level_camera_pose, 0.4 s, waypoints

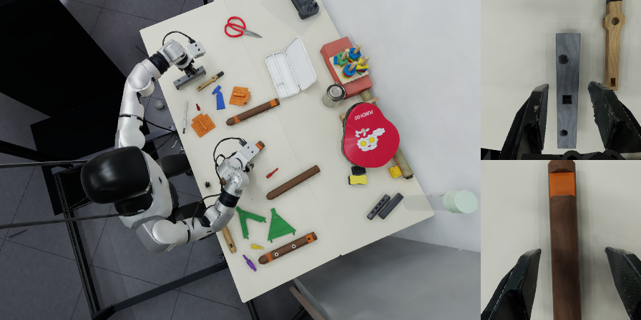R 24 988 188, 35 87 35, 70 1 -72, 55. L -190 974 551, 23 96 14, 53 0 -85, 36. Camera 1040, 0 98 19, 100 0 0
R506747297535587535570501428055 L452743388523596514553500415036

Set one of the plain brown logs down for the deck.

R505746298535586536571500430054 L452743388523596514553500415037
